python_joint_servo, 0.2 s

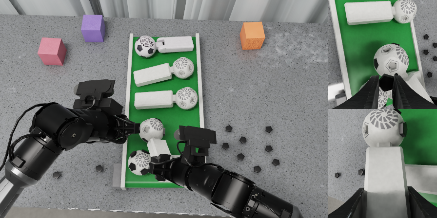R joints 61 76 -69 -12 47 73, 191 10 154, 41 52 -75, 10 -84 -54, 44. L joints -35 79 -81 -12 65 -30, 258 95 197, 35 -44 -82, -15 -90 42, 18. Camera -1 0 850, 42 2 -91, 3 -100 -1
right.servo_j([1.056, 1.331, -1.206, -0.215, 0.822, 1.282])
right.gripper.move(0.044)
left.servo_j([-0.603, 1.378, -1.419, -0.206, 1.131, -0.528])
left.gripper.move(0.018)

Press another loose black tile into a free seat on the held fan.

right.servo_j([1.065, 1.320, -1.219, -0.279, 0.836, 1.292])
right.gripper.move(0.000)
left.servo_j([-0.618, 1.423, -1.461, -0.238, 1.097, -0.525])
left.gripper.move(0.013)
